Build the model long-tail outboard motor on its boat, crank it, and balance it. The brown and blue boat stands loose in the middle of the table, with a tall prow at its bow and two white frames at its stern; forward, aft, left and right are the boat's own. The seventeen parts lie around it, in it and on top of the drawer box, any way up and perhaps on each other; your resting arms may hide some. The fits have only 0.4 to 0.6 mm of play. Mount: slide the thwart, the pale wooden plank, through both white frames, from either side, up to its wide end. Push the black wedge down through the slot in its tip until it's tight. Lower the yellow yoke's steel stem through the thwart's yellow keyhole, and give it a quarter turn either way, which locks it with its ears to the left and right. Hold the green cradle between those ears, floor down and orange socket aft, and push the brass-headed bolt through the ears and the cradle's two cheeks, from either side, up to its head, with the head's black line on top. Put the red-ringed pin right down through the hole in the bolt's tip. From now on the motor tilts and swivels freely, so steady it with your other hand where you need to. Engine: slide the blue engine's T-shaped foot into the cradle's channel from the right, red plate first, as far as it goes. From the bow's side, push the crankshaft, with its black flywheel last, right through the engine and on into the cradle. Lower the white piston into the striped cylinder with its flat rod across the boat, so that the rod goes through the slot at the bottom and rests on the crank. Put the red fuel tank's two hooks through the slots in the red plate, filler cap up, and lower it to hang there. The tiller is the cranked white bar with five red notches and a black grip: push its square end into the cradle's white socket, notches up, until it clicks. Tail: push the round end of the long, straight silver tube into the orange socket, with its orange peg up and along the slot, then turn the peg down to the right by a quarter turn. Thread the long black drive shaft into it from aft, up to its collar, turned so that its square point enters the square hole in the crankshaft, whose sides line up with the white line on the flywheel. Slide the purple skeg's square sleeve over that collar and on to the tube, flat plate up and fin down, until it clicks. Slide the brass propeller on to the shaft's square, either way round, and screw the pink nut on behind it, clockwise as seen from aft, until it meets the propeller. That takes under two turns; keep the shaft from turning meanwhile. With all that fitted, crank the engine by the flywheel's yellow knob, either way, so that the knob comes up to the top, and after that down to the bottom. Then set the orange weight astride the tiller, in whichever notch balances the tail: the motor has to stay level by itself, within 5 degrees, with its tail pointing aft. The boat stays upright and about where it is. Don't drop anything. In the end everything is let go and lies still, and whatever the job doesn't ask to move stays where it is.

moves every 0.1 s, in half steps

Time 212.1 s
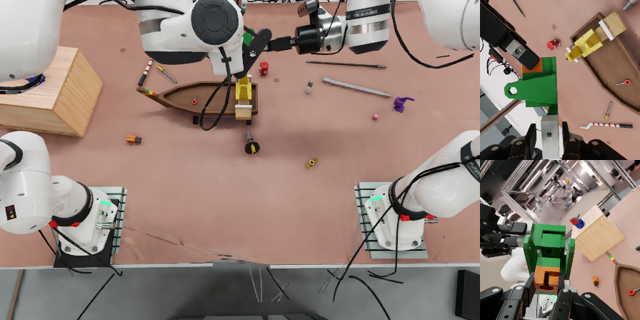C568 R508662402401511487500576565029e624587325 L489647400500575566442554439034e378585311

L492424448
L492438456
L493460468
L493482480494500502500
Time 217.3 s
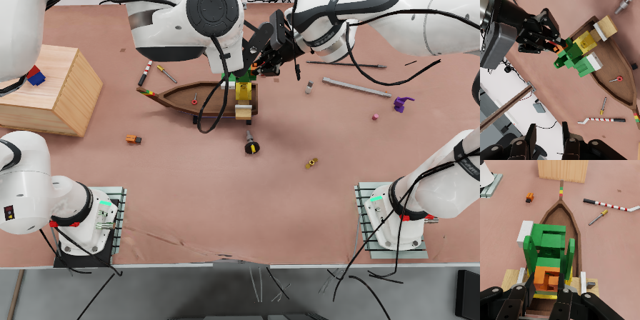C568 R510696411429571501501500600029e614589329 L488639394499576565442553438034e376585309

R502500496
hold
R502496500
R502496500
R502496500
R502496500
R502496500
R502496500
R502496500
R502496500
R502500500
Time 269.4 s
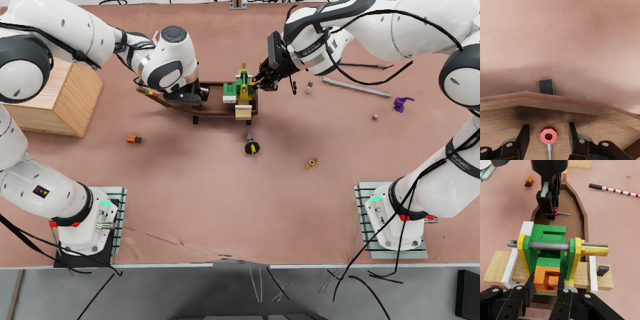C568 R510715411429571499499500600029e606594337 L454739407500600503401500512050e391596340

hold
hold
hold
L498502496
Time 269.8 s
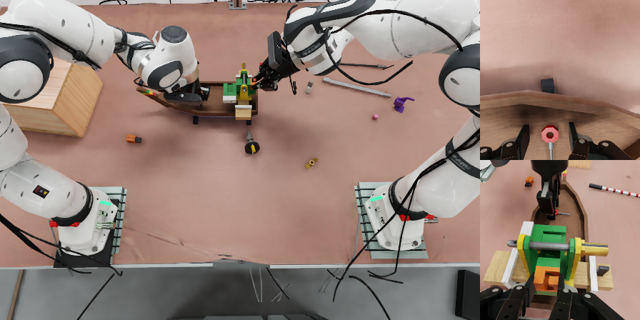C568 R510715411429571499499500600029e606594337 L454739407500600503401500511050e391596340

L498502496
L498502496
L498502496500500500460
L498500498500500500460
L498500498500500500460
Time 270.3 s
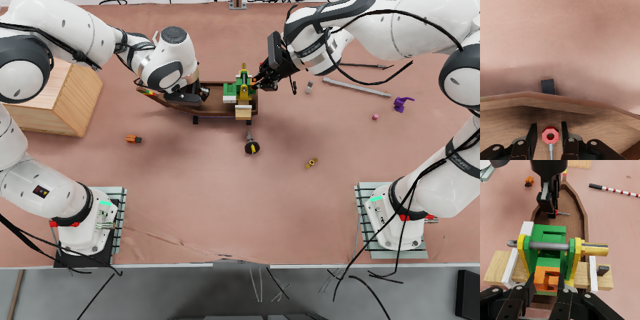C568 R510715411429571499499500600029e606594337 L455739407501600504401500511026e391596340

L498500498498500500468
L494500498498498500480
L494500500498498500480
L494500498498498500480
L494500498
L494500498
L494500498
L494500498
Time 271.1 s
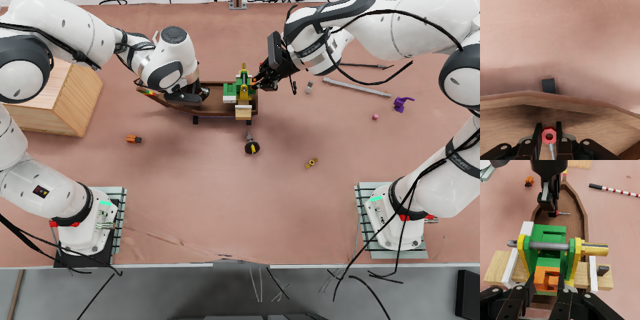C568 R510715411429571499499500600029e606594337 L454739407501600504401500511020e391596340

L496500498
L498500496
L498500496
L498500496
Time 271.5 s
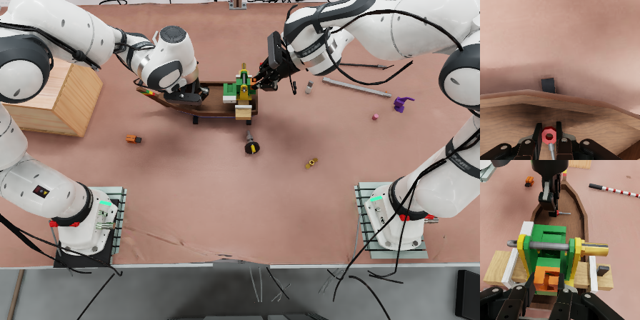C568 R510715411429571499499500600029e606594337 L454739407501600503400501510020e391596341

L498500496
L498500496
L498500496
L498500496
L498500496
L500500496
L500500496
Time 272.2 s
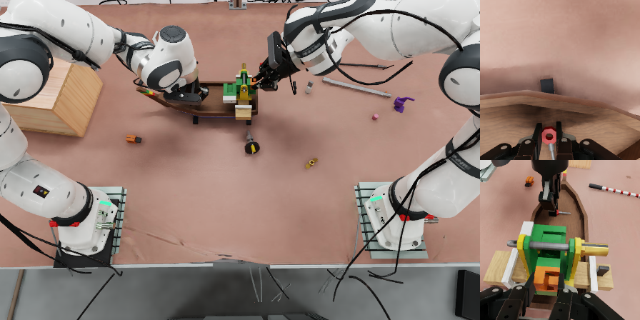C568 R510715411429571499499500600029e606594337 L454739407501600503400500510020e391596340

hold
hold
L502492496
L502482496
L502464498
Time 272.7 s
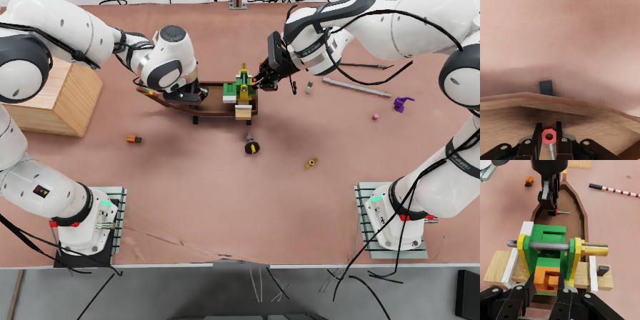C568 R510715411429571499499500600029e606594337 L453739406500600501401500510020e391596340

L504448502
L514416504502498496490
L522390507502496492490
L546364498497486482490
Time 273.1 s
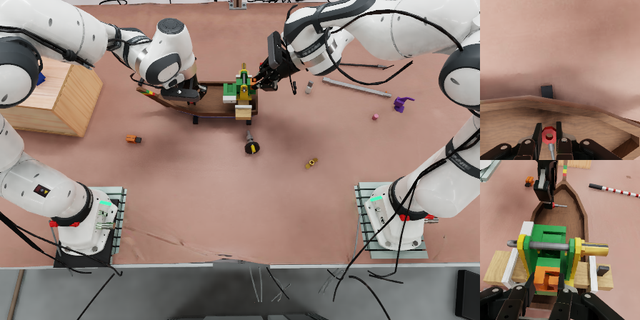C568 R510715411429571499499500600029e606594337 L453732403501600498400501508020e389593335

L566350492493478474490
L582344491489470470490
L590344493485466469490
L594350499483462471490
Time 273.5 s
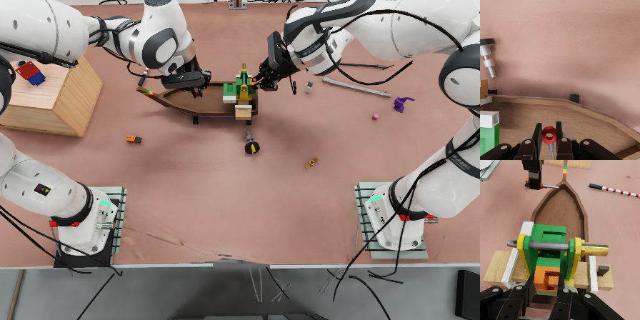C568 R510715411429571499499500600029e606594337 L463712398516598489401515492020e384589326

L596354505483460475490
L596364513481456479490
L597370517479454481490
L593382521475454479490
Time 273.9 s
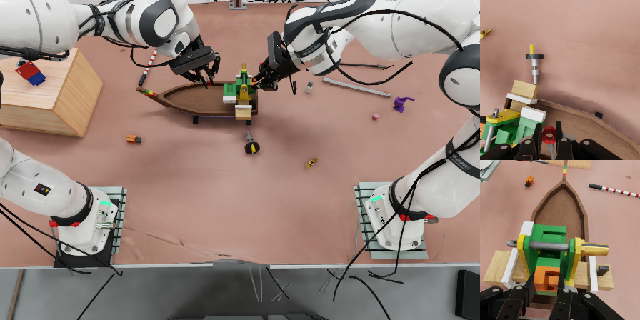C568 R510715411429571499499500600029e606594337 L475694396529594482407523470020e383588322

L589394525473454479490
L579412531471458479490
L575426535469460477490
L569444538467464475490
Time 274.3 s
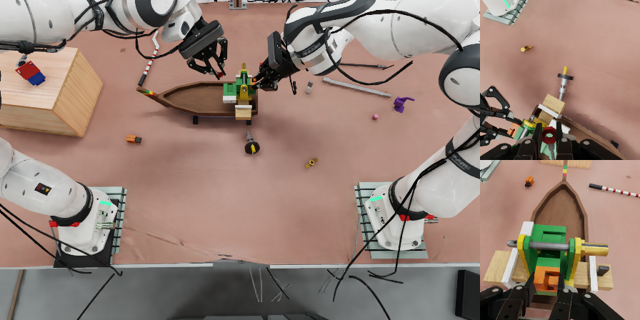C568 R510715411429571499499500600029e606594337 L484683395542587475417526451020e383588323

L565458542463466475490
L559470542461470473490
L554476544461472473490
L550482544461476473490
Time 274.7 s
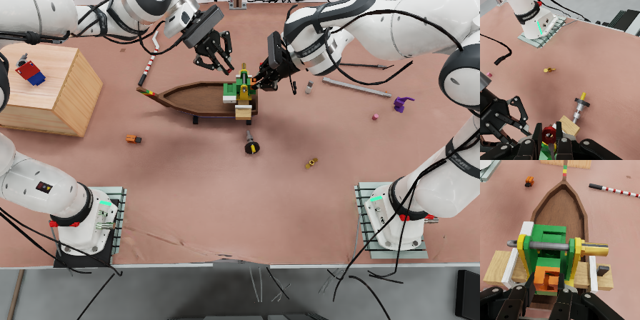C568 R510715411429571499499500600029e606594337 L491678395558574466429525434020e383589327

L547486542461478471490
L543492542461482469490
L537498541461484469490
L533504539461486469490
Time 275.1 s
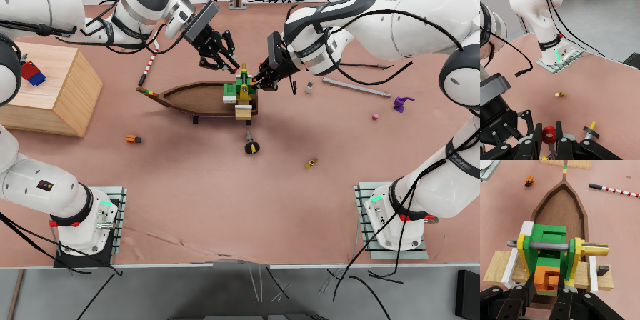C568 R510715411429571499499500600029e606594337 L495677396572555458440519423020e384591334

L531508539461488469490
L531514537461490467490
L529518537461492467490
L527524535459494467490
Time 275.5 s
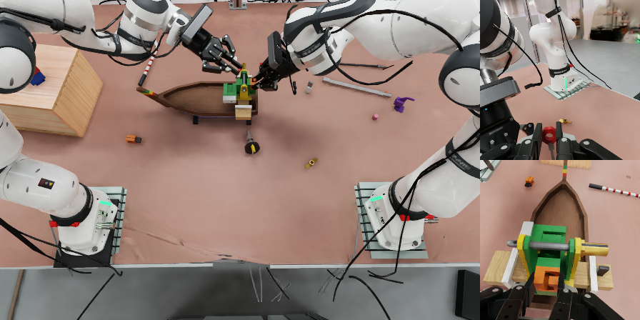C568 R510715411429571499499501600029e606594337 L498678396582532452447512416020e385595343

L525528535459496469490
L525538533463496471490
L523544533471496477490
L523546531477498481490
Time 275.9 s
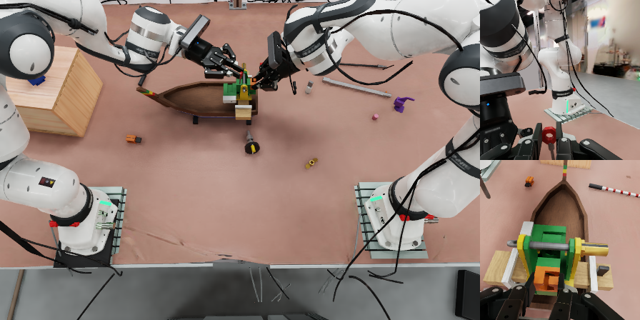C568 R510715411429571499499501600029e606594337 L500684397586507450450502413020e386603355

L519532529484498487490
L517526527492500494490
L515522527
L513520524
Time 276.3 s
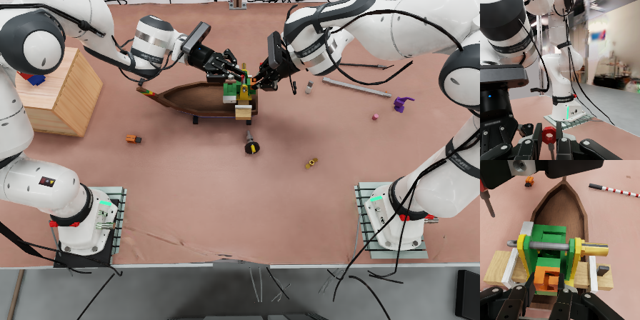C568 R510715411429571499499501600029e606594337 L500687398587500450450499413020e386608360

L511524522
L511528520
L511532520
L511532520
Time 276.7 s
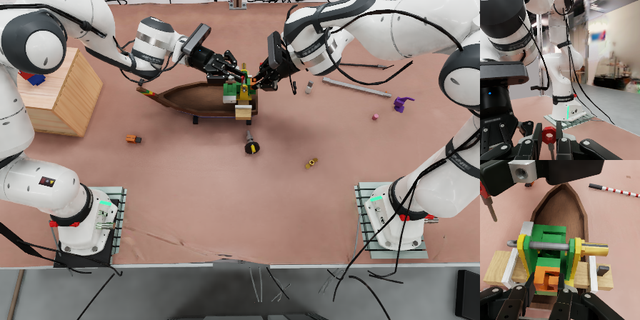C568 R510715411429571499499501600029e606594337 L500689398587500450450499413020e387609361

L511526520
L511522520
L511518520
L511516520
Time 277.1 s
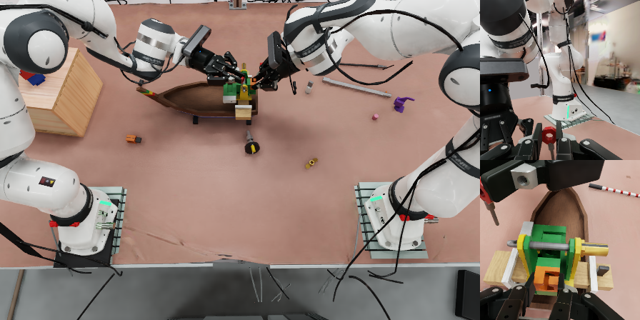C568 R510715411429571499499501600029e606594337 L501690398587499450450499413020e387610362

L511516520
L509516518
L508516512
L506514504
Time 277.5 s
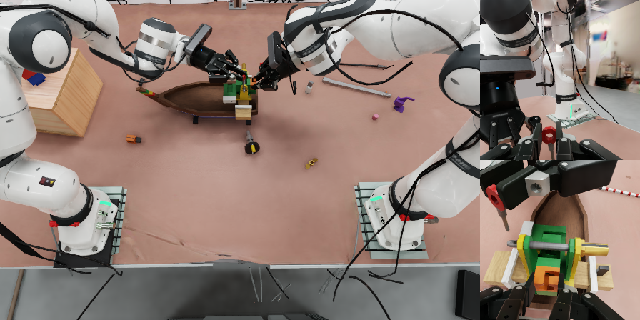C568 R510715411429571499499500600029e606594337 L501691401587499451451500413020e387612363

L502508498
L500502496
L498498496
L498498496
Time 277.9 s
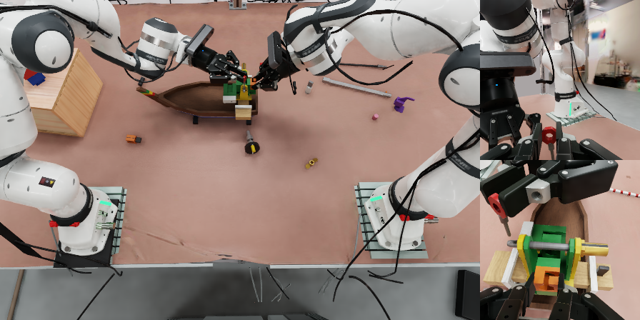C568 R510715411429571499499500600029e606594337 L502693401587500450450500413020e388613364

L496498498
L496498498
L498496498
L498496498
L498496498
L498496498
L498496498
L496498498502498498490
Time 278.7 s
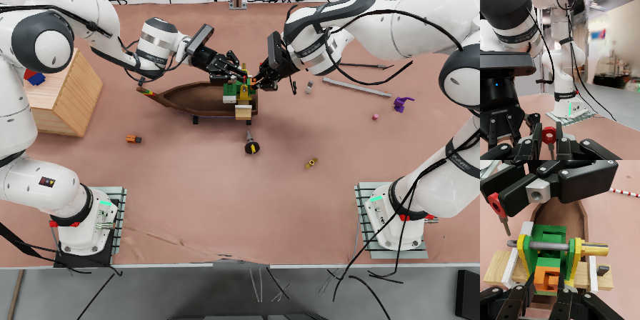C568 R510715411429571499499500600029e606594337 L502692401587500450450499413020e388612364

L496500498506496498490
L496502498508496496490
L496504496510496494490
L496504494510494492490
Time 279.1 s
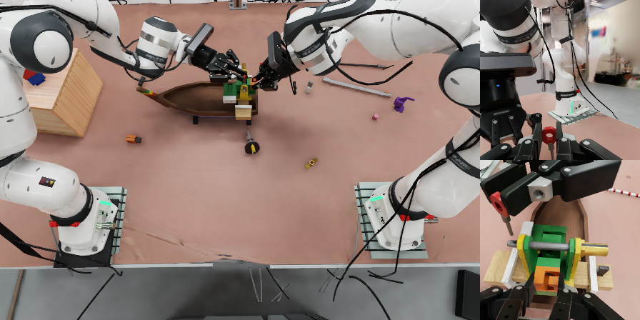C568 R510715411429571499499500600029e606594337 L502692401587501450450502413020e388612363

L496506494510494492490
L496506496510494492490
L496502498510492490490
L498502498508492492490
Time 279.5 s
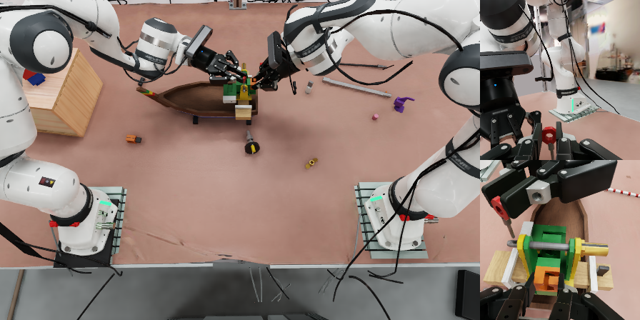C568 R510715411429571499499500600029e606594337 L502694401587502451451506413020e388612363

L498502498506492492490
L498502500504494494490
L500502500502494494490
L500502500502494494490
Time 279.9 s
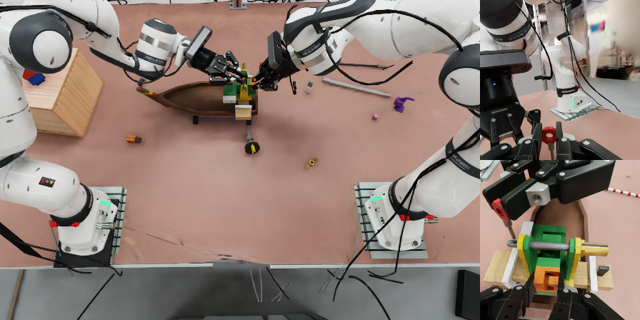C568 R510715411429571499499500600029e606594337 L502694401587503451451508413020e387612363

L500502500502494494490
L500502500500494494490
L500502500500494494490
L500502500500494494490
L500502500500494494490
hold
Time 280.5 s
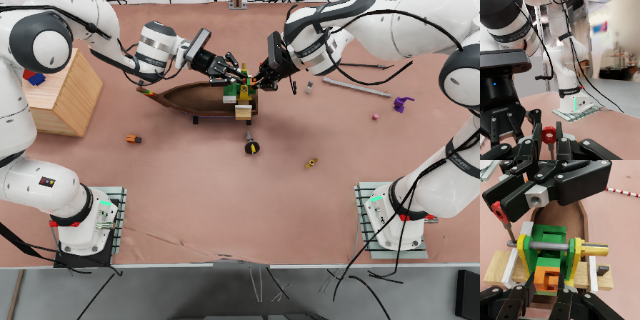C568 R510715411429571499499500600029e606594337 L502695400588501453453509412020e387612363

hold
L498498502
L498496504
L500496502
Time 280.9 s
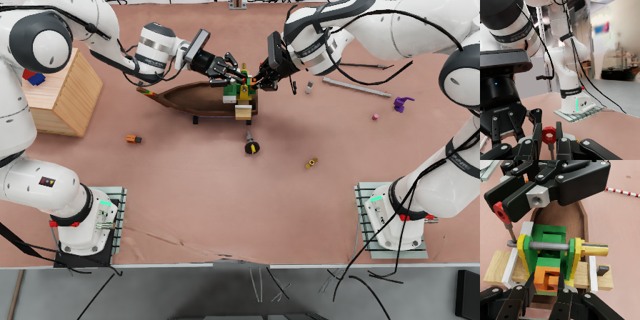C568 R510715411429571499499500600029e606594337 L502695401589501454454509412020e387612363

hold
hold
L502496498
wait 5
L498502502
hold
L498504502
L498506500
L500506500
L500508500
L500508500
L500510498
L500510498
L500512498
L500512500
L500512500
L500510500
L500510500
L500510500
L502510500
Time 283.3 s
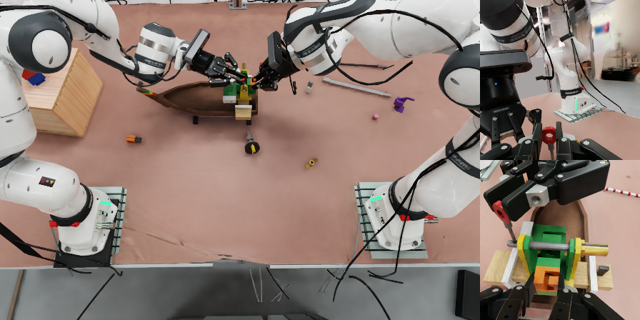C568 R510715411429571499499500600029e606594337 L501695400589500454454509412020e387612363

L502508502
L502508502
L502506502
L502506502
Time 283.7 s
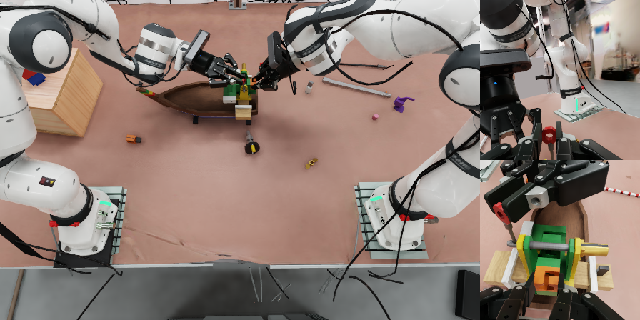C568 R510715411429571499499500600029e606594337 L501696400589500454454510412020e387612363

L502506502
L502504502
L502504502
hold
hold
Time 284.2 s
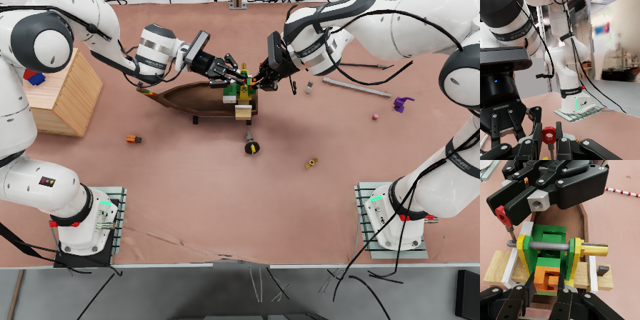C568 R510715411429571499499500600029e606594337 L502696401589500454454509412020e387612364

hold
hold
L500496500
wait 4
L502500500500502504490
L504502498500502510490
L504504498500502510490
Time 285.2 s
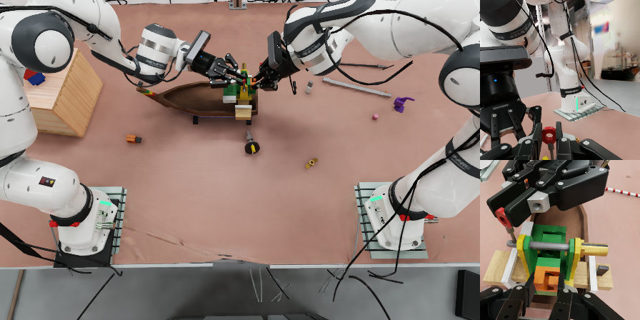C568 R510715411429571499500500600029e606594337 L502697401589501454454510412020e387613364

L502506500498500510490
L500504500498500508490
L500506500498500506490
L500508500
L500508500
L500510500
L500512500
L500514500
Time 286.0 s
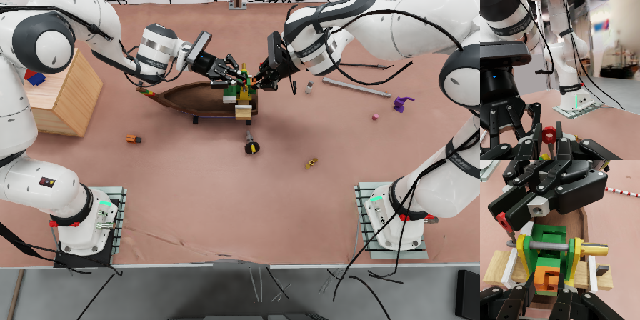C568 R510715411429571499500500600029e606594337 L502698401589503454454509412020e388613364

L500516500
L500518500
L500518500
L500518500
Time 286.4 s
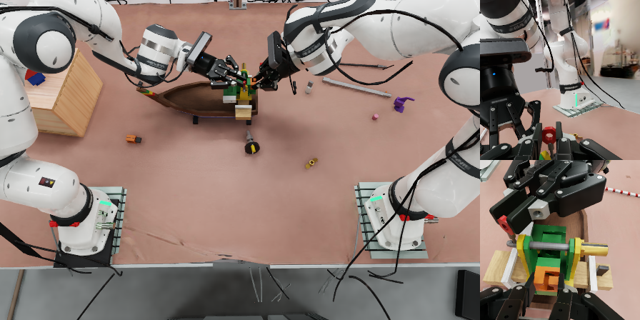C568 R510715411429571499500500600029e606594337 L502699401589503454454508412020e388613364

L500516500
L498516500
L498514500
L498512500
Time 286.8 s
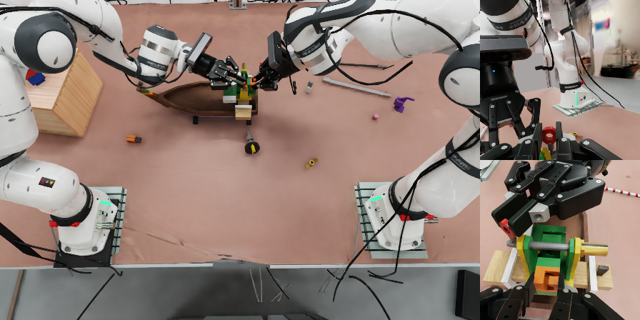C568 R510715411429571499499500600029e606594337 L502700401589503454454508412020e388613364

L498512500
L498510500
L498508500
L500506500
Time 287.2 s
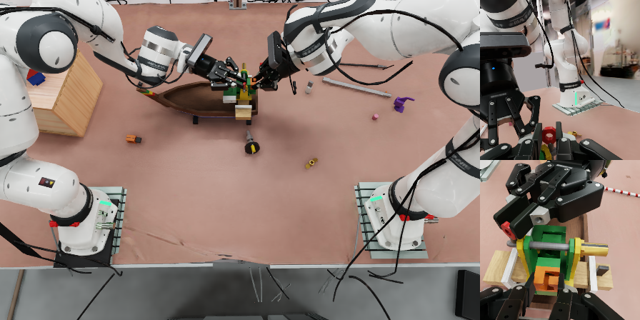C568 R510715411429571499499500600029e606594337 L502701401589504454454507412020e388614365

hold
hold
hold
hold
L500500498500500500514
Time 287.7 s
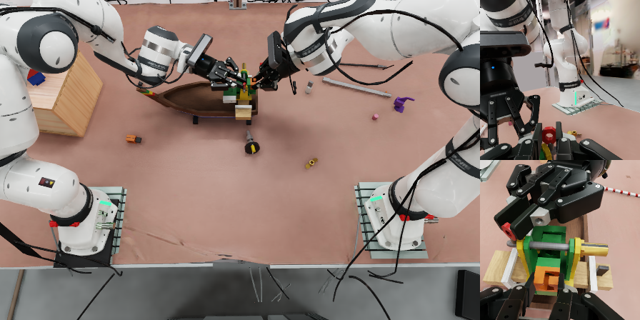C568 R510715411429571499499500600029e606594337 L502701401588504454453508412020e389614365

L500500498500500500514
L500500498500500500514
L500500500500500500506
hold
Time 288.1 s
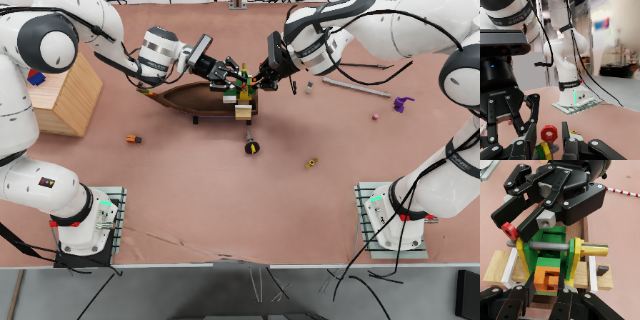C568 R510715411429571499499500600029e606594337 L502702401588504453453507412034e389614365

hold
L500496500
L500496500
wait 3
L494496502
L486496506
L478496509
L470496513
L459490519
L451484522
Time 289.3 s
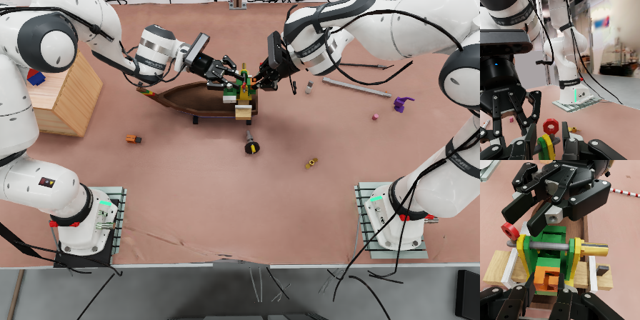C568 R510715411429571499499500600029e606594337 L499702403588505454453508412034e388614365

L441466526
L435450528
L429446518491498516531
L428450505487496532531
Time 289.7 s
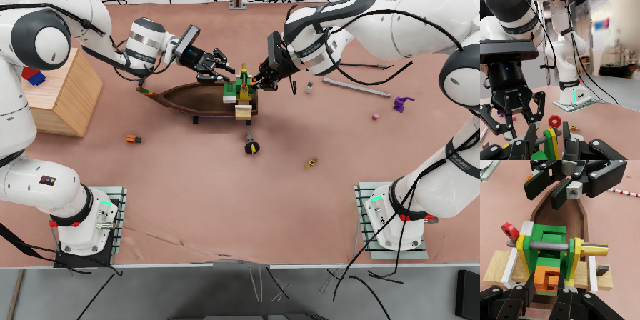C568 R510715411429571499499500600029e606594337 L492699408588504453453507412035e384613365

L426452491482494545529
L423456479482494551516
L419464475482490553500
L415468475482488555500
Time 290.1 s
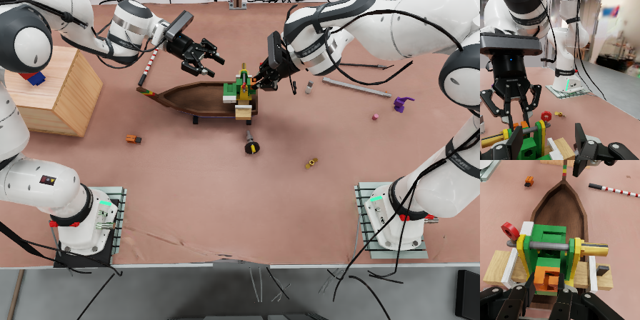C568 R510715411429571499499500600029e606594337 L482693409586520453454488412064e382604357

L409472475482484553500
L405474477482482553500
L401476478482480553500
L397476478484480553500
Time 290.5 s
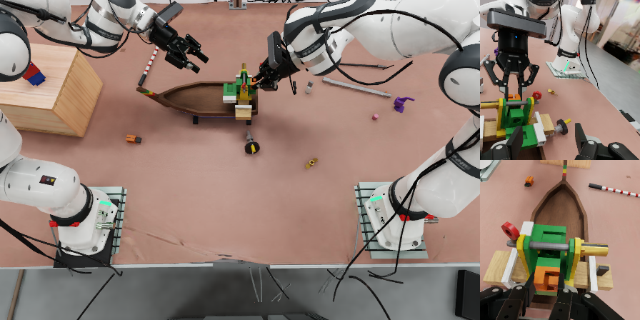C568 R510715411429571499499500600029e606594337 L468689409580541455468466412064e378595345

L395476480484478549500
L395476480484476547500
L421484481489480534500
L421486481489478532500
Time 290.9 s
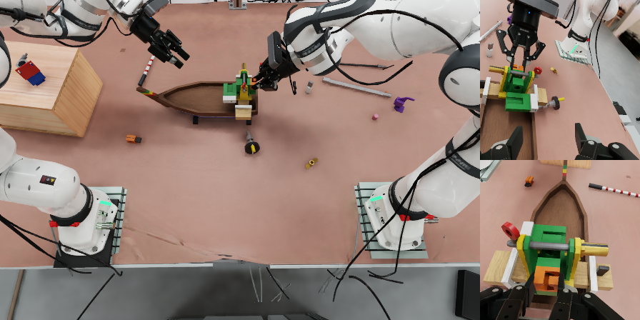C568 R510715411429571499499500600029e606594337 L454685408573555458485454413064e376591335

L415488481489478534500
L423490483491480530500
L416484485491478530500
L411482483489476532500
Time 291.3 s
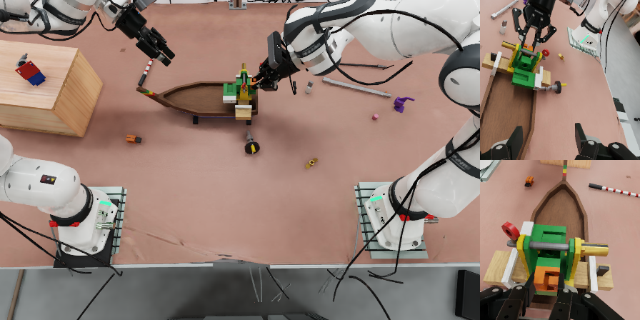C568 R510715411429571499499500600029e606594337 L443683409567564462501448415064e374588329

L417484481489478528500
L411482479489476528500
L407480477487476528500
L411482477489476526500
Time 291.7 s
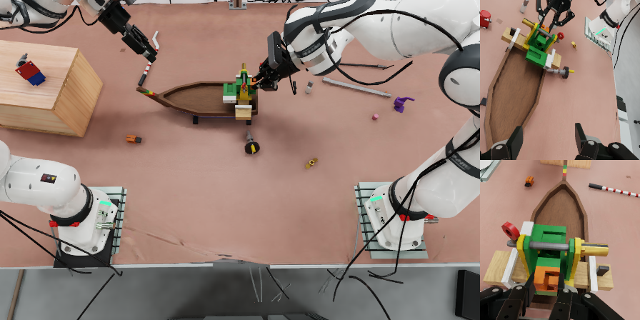C568 R510715411429571499499500600029e606594337 L431681410560572465519445419064e372587324

L409480477489476526500
L407480477487474526500
L411482477487476524500
L409482479487474522500
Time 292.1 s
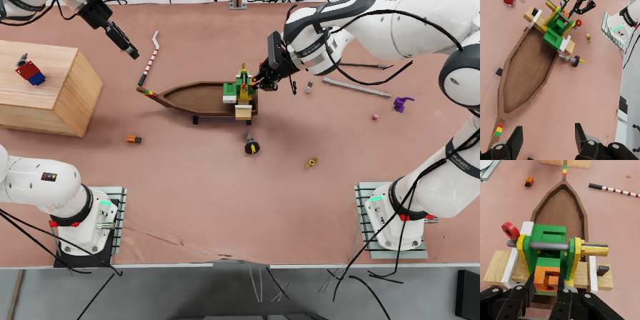C568 R510715411429571499499500600029e606594337 L417678410554578468536444425064e370586319

L405484479487472522500
L409484479489472522500
L407482481489472522500
L407482481489470522500
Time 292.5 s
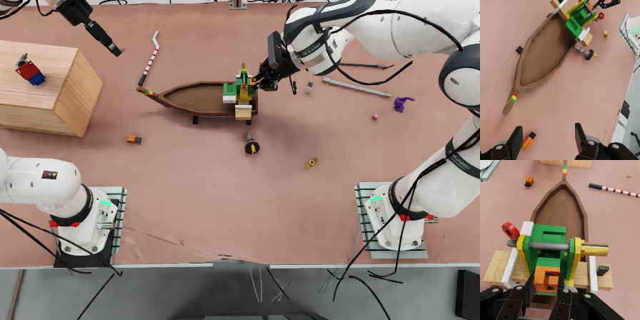C568 R510715411429571499499500600029e606594337 L403676410549582471552445435064e368585316

L409482481487472520500
L409482483487470520500
L406482485487470520500
L410480487487470518500
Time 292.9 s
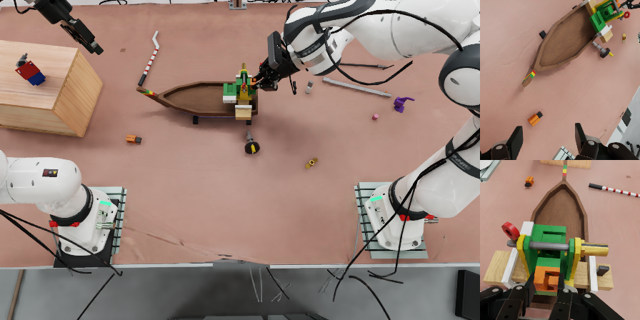C568 R510715411429571499499500600029e606594337 L388675410544586473567448447064e367585313

L410478489487470518500
L410478491487468518500
L414480491487470518500
L414480491487468516500
